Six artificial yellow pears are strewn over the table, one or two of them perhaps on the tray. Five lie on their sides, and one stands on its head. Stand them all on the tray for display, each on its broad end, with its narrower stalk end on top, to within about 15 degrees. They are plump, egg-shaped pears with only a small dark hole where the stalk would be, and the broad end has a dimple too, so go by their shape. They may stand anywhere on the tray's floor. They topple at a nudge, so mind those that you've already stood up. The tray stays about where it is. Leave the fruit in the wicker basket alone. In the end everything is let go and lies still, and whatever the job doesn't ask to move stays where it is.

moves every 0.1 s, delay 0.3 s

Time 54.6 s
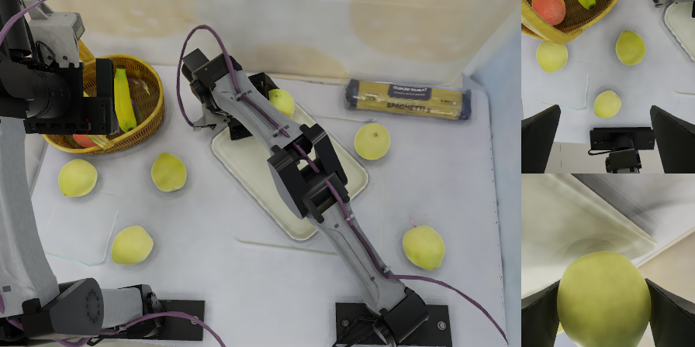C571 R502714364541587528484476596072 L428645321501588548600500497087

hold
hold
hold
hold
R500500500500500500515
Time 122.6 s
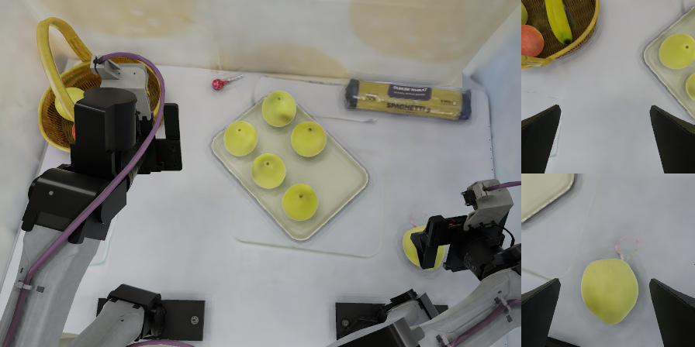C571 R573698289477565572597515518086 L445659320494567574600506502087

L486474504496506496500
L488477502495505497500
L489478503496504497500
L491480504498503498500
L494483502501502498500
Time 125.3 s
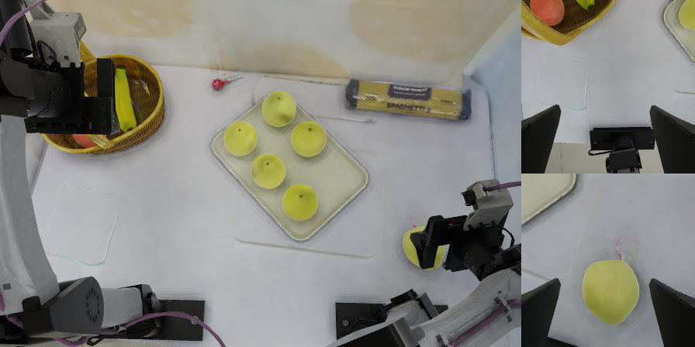C571 R573699289477565573597515517086 L429645322502588547600500496087

R497520498502498497500
R499517500502499497500
R500515501
R499513502
R500510503
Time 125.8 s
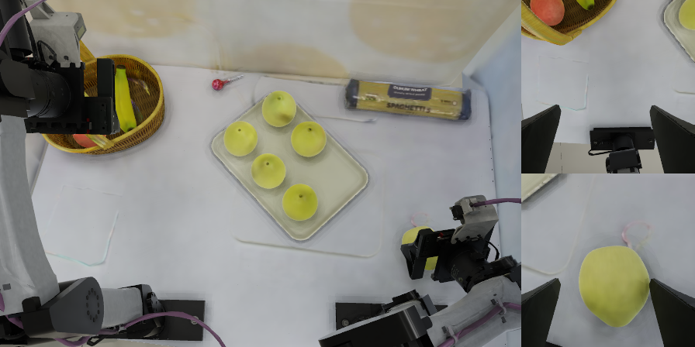C571 R571709285477565572597516517086 L429645322502588547600500496087

R500509504
R499508504
R498505503
R499504504
R500505506
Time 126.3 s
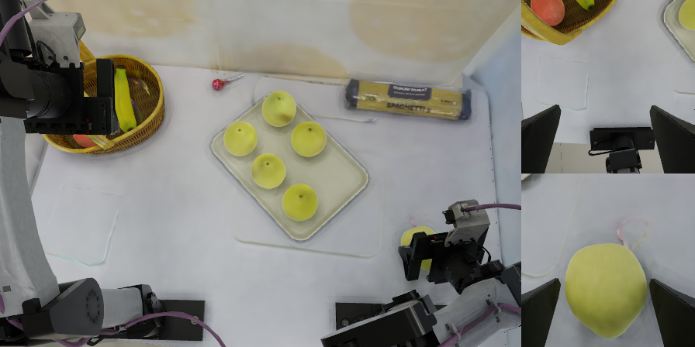C571 R571714286479565573598513517086 L429645321502588548600500496087

R500505507
R498503505
R498501503
R499500502
R499500502
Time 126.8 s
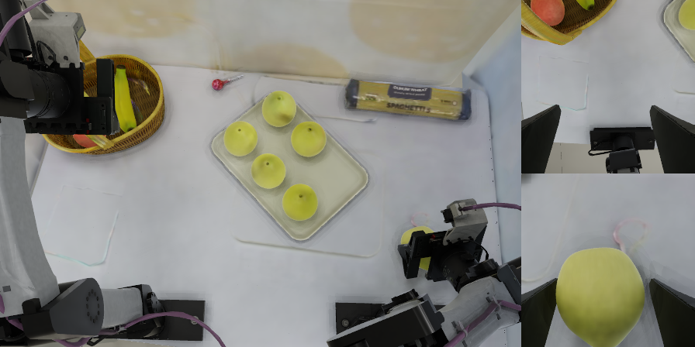C571 R572716287479565573598513517086 L429645321502588548600500496087

R499500503
R499500503
R499500502
R500500501
hold
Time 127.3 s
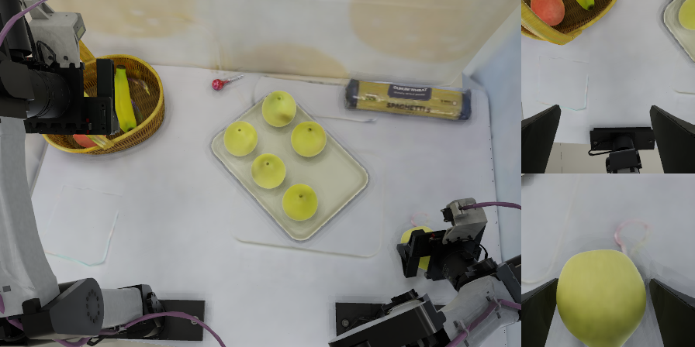C571 R571716287478565573598514517086 L429645321502588548600500496087

hold
R500499500500499500460
R500499500500499500460
R501499500500499500460
R501499500500500499460
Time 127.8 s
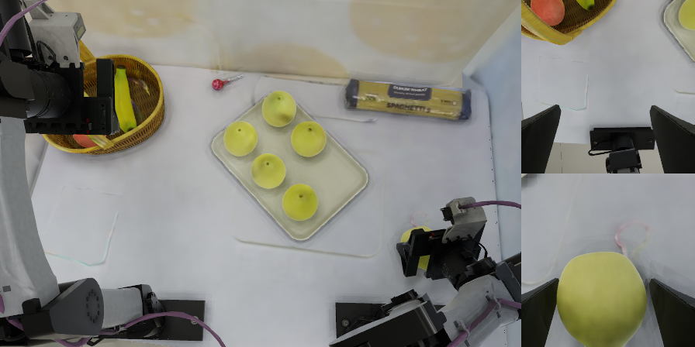C571 R571716288478565573597515517073 L429645321502588548600500496087

R501499500500500499460
R501499500500500500460
R501492501
R503485503
R502479508498503498490
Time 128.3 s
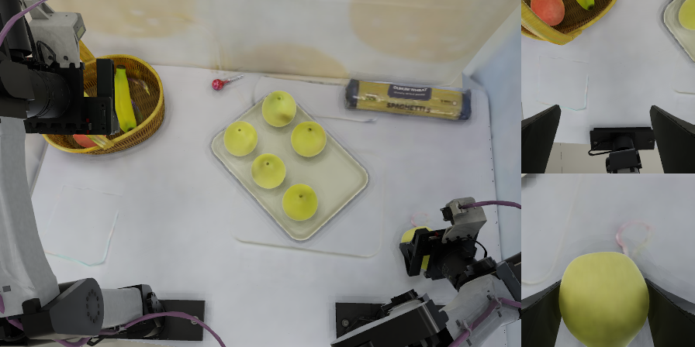C571 R571717288477565573597515517071 L429645321502588548600500496087

R503475514497506494490
R500474515494512495490
R500476514491517498490
R501480512488522500490
R502482511487525499490
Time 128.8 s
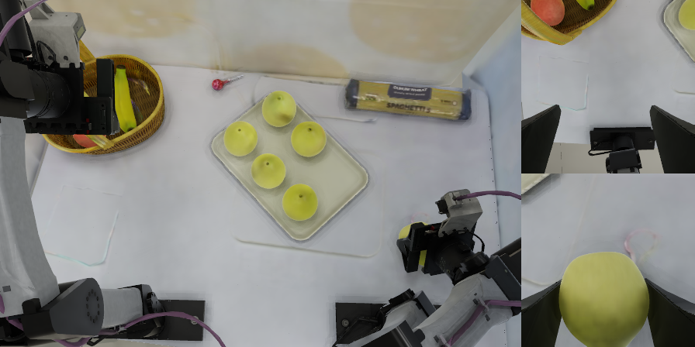C571 R569712289477567570597513519071 L429645321502588548600500496087

R503484511486528499490
R505484511486529497490
R506485512487531497490
R506487512487531497490
R505488512486532498490
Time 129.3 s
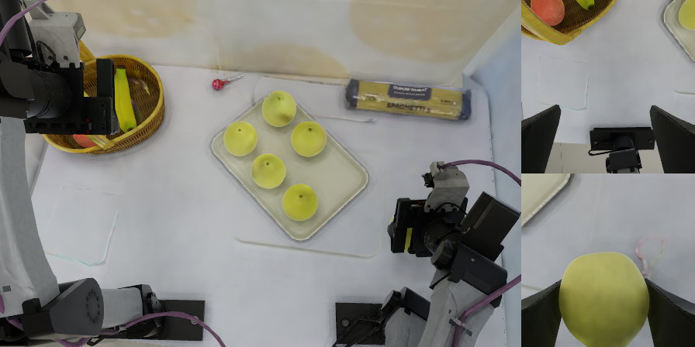C571 R563706293490580559599512501071 L429645321502588548600500496087

R504488513487531498490
R502488515488530498490
R501488515489530498490
R499487517491529499490
R497488518491529500490
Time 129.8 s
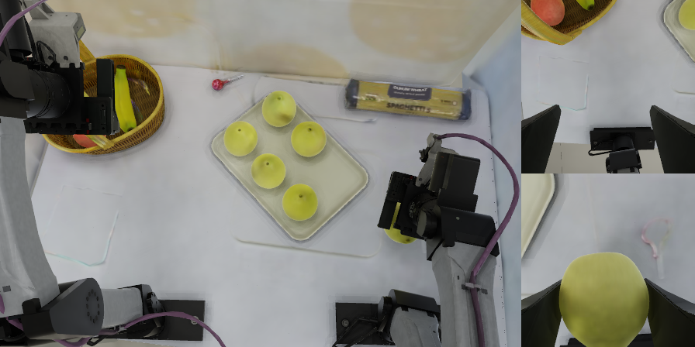C571 R560705294503593536596508472071 L429645321502588548600500496087

R495489518491528501490
R494490519492527502490
R493491520493527503490
R491491520492526504490
R489492519492526505490
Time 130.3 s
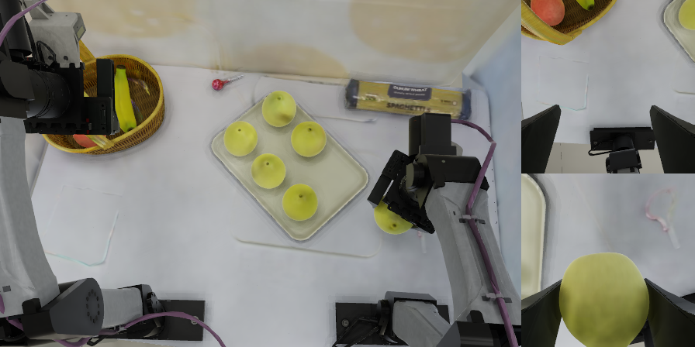C571 R556703296508599515584501446071 L429645321502588548600500496087

R486493519493526507490
R484494520493526509490
R483495520493526510490
R482495520494526512490
R482495519494526512490
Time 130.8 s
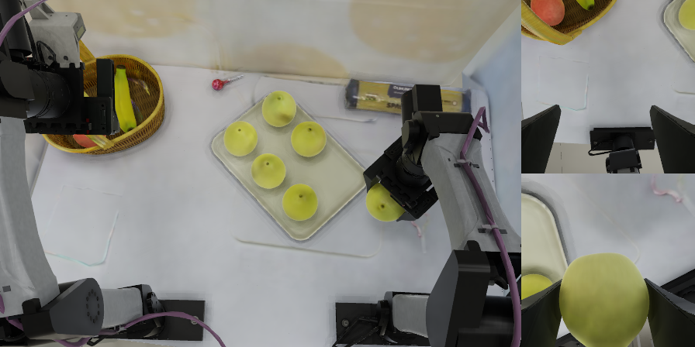C571 R552701300505600495565493424071 L429645321502588548600500496087

R483496520494526513490
R483497520494527514490
R483498520495527515490
R483498520495527515490
R483499521496527516490
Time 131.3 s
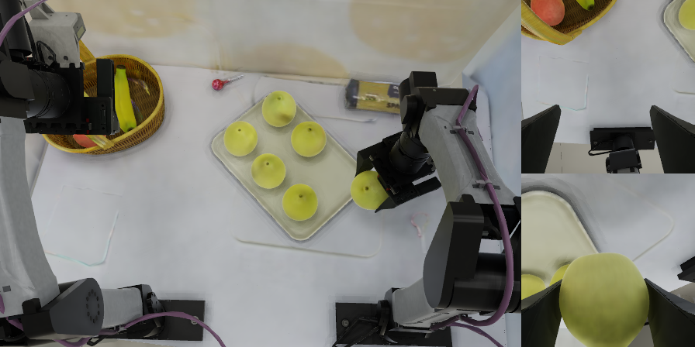C571 R543701305488598483543490410071 L429645321502588548600500496087

R483501522497527516490
R483504521497527516490
R483509515495526517490
R484514511494525517490
R485515510494524516490
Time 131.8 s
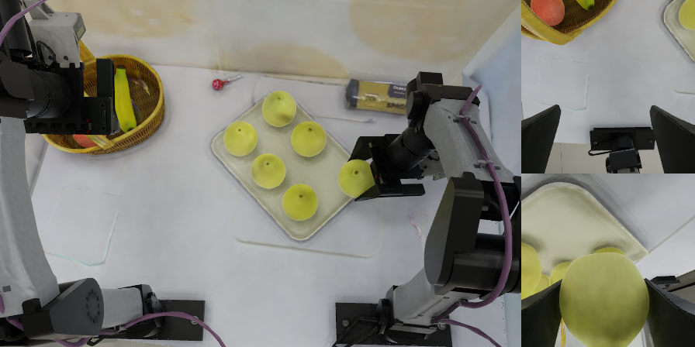C571 R535702312464592487513491401071 L429645321502588548600500496087

R490509506495518512490
R492508504495515510490
R494509506497512509490
R494511505497511508490
R496511503497509506490
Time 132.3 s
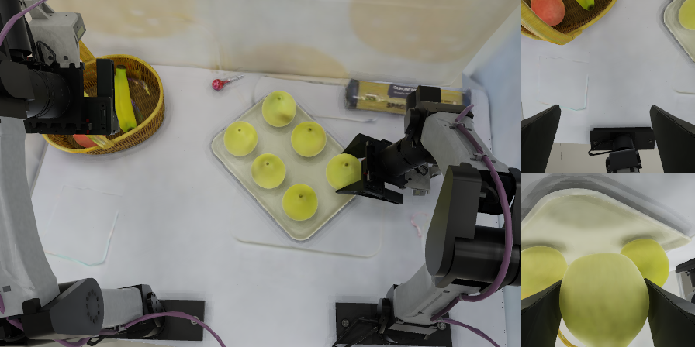C571 R530707316449586494493489401071 L429645321502588548600500496087

R499509501497506504490
R500509501497504503490
R500509500498503502490
R500509501498503502490
R500508502498503502490
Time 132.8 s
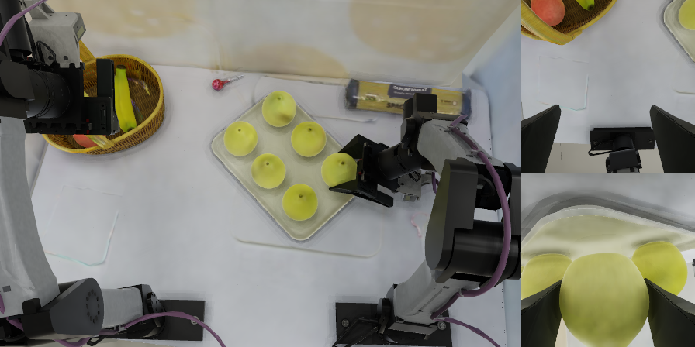C571 R528711318444583498485488402071 L429645321502588548600500496087

R500506501498503502490
R500504500498503502490
R500502500499502502490
hold
hold
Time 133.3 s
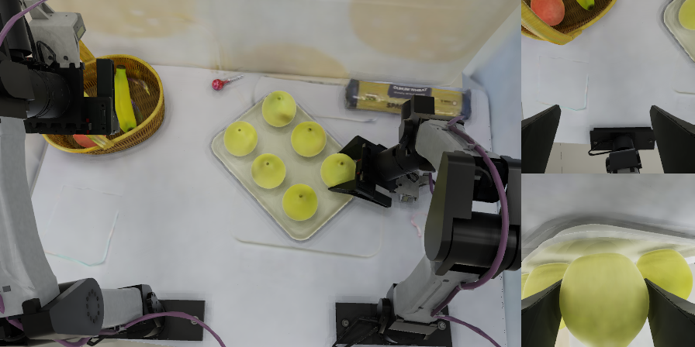C571 R528714319443582498484487402071 L429645321502588548600500496087

hold
hold
hold
hold
hold
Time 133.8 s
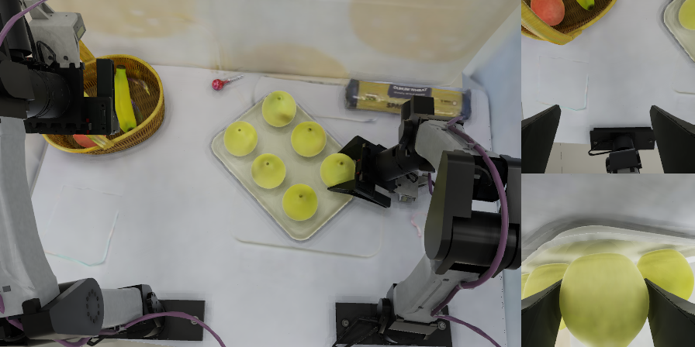C571 R527714319442582498484486402071 L429645321502588548600500496087

hold
hold
hold
R500500500500500500516
R500500500500500500516
R500500500500500500514
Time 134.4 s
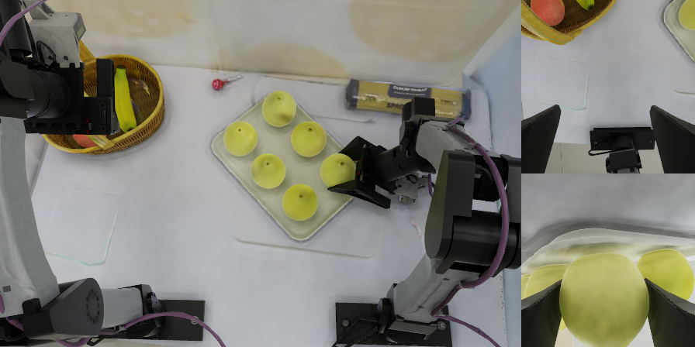C571 R527714319442581498483486402071 L429645321502588548600500496087

hold
hold
hold
hold
R500495503
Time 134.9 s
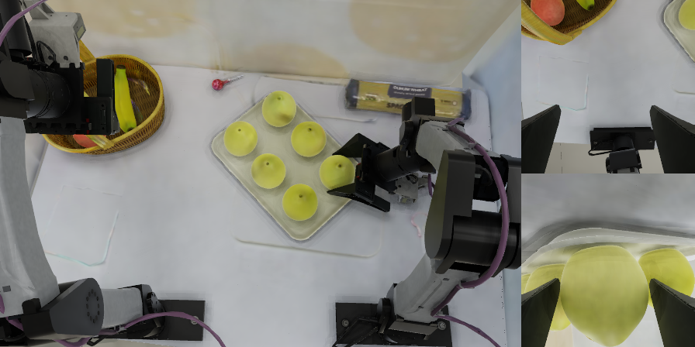C571 R527714319442581498483486402086 L429645321502588548600500496087

R499490506
R499482509
R500475512
R501466515503499494500
R502460515503498490500
R509458514506495488500
R513461510508491488500
R517465505508485487500
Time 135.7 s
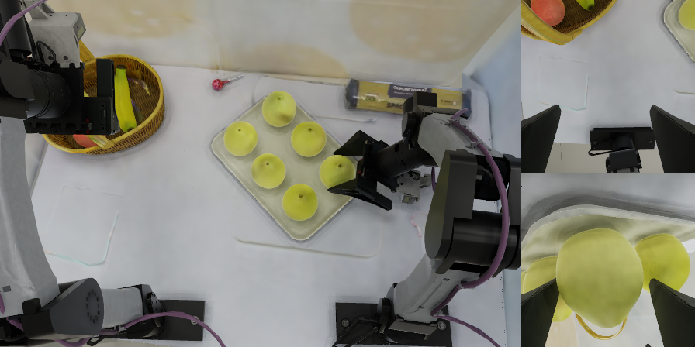C571 R528707319442581493482478404086 L429645321502588548600500496087

R520467503508481486500
R522467504510476485500
R524470502510474484500
R525475501510472483500
R525478499510471482500
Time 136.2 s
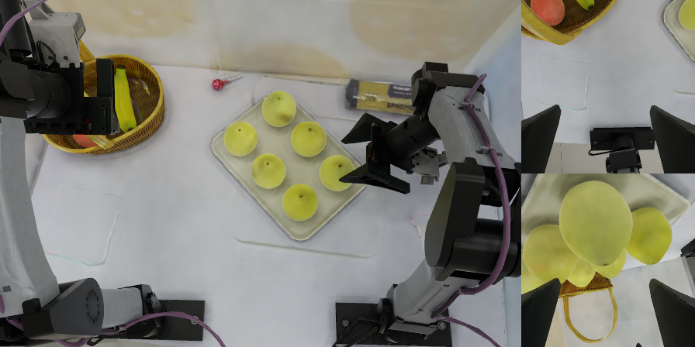C571 R532695319452587486491480402086 L429645321502588548600500496087

R525479498510471482500
R525479498511471482500
R524480497512471482500
R523480496513471482500
R522477495514472483500
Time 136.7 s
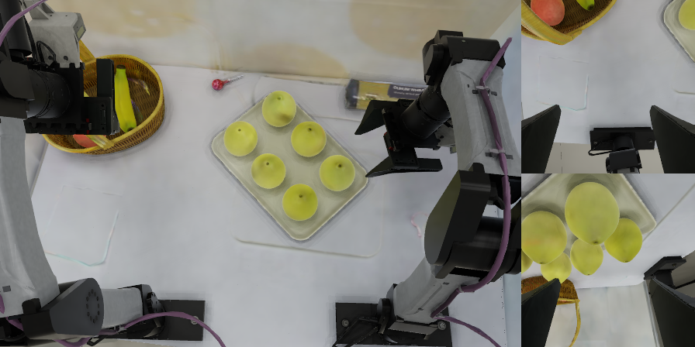C571 R540685318470594483517488402086 L429645321502588548600500496087

R522471495516471484500
R522466496517471484500
R521465496516471484500
R520464497516471485500
R520464497515471486500
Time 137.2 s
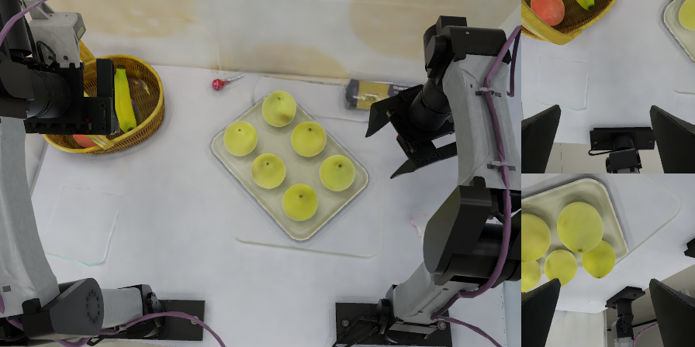C571 R548681316489599488545494411086 L429645321502588548600500496087

R520462497515471486500
R519461497515470487500
R518459496515470487500
R518459496515471488500
R518459496515471488500
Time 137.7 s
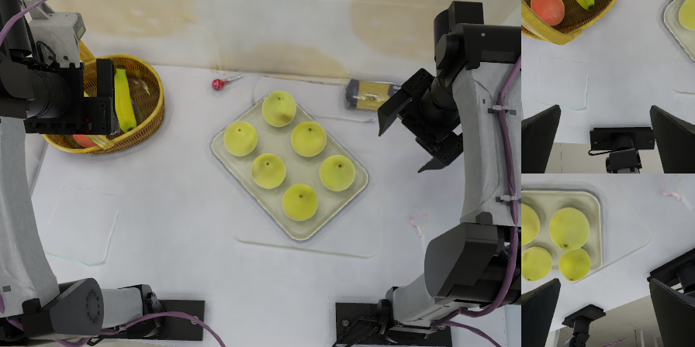C571 R556672316503600504572501431086 L429645321502588548600500496087

R517459496515472489500
R517460496514472490500
R516461496514473491500
R513463496514473492500
R510464496514473493500
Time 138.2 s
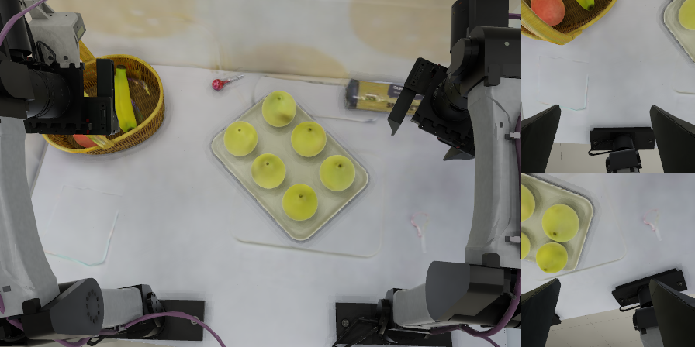C571 R561661316507598521591502459086 L429645321502588548600500496087

R507466497514473495500
R505467498515474495500
R502473498512480496500
R500478499510487497500
R500482499508492498500
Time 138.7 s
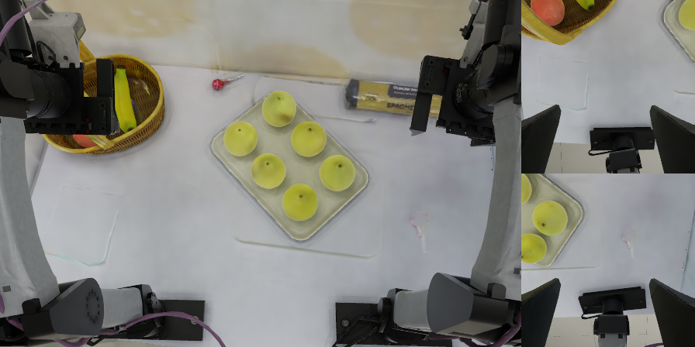C571 R566654316504595532599501484086 L429645321502588548600500496087

R500483499507495498500
R500483499507497498500
R500483499507498498500
R500486498506498498500
R500491499504499498500
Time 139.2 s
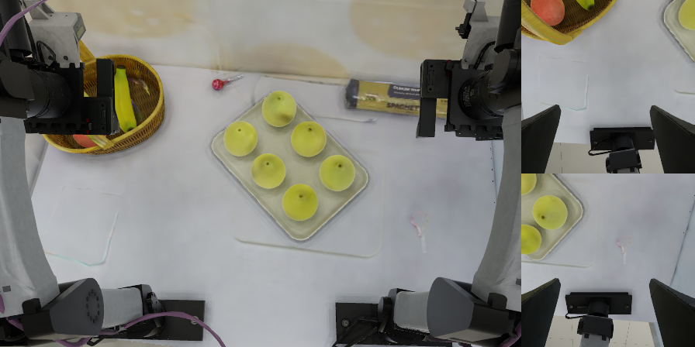C571 R567652316500593536600501496086 L429645321502588548600500496087

R500497500
hold
hold
hold
hold
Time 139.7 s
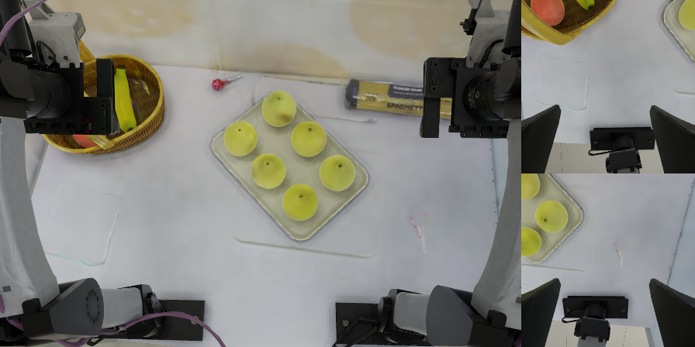C571 R567648316501591542600499498086 L429645321502588548600500496087

hold
hold
hold
hold
hold
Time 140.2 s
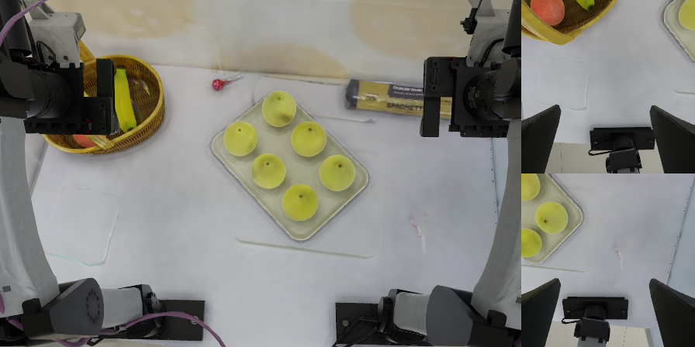C571 R567648316501591542600499498086 L429645321502588548600500496087

hold
hold
hold
hold
hold
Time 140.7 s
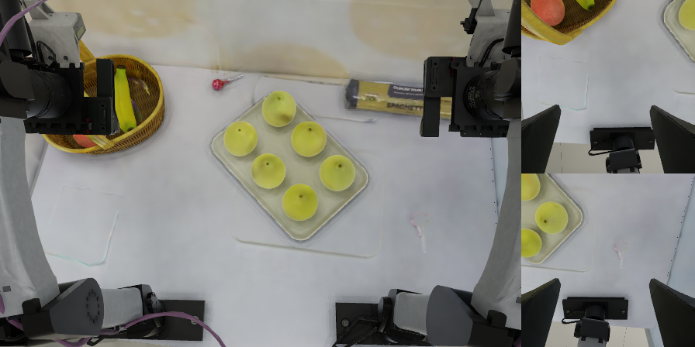C571 R567648316501591542600499498086 L429645321502588548600500496087

done
